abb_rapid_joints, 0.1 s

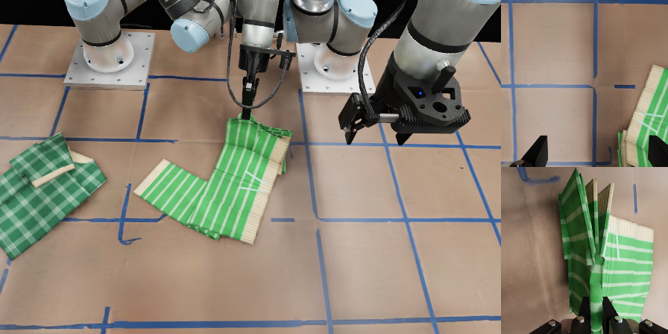R joints 147 -75 124 -157 -125 -28, 305 57 120, 61 -10 -79, 77 -14 62, 12. L joints -88 -93 -88 -86 90 2, 534 263 338, 6 0 -100, 0 -100 0, 88. Camera 860 6 810, -50 7 -86, 3 100 7
T_ROB_R: MoveAbsJ [147.1,-75.0,124.0,-156.6,-125.4,-28.5], vmax, fine, tool0;
T_ROB_R: g_MoveTo 11.9;
T_ROB_L: MoveAbsJ [-87.8,-92.6,-88.0,-85.8,90.1,2.0], vmax, fine, tool0;
T_ROB_L: g_MoveTo 87.6;

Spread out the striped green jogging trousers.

T_ROB_R: MoveAbsJ [149.2,-70.8,125.7,-162.3,-128.3,-26.9], vmax, fine, tool0;
T_ROB_R: g_MoveTo 0.3;
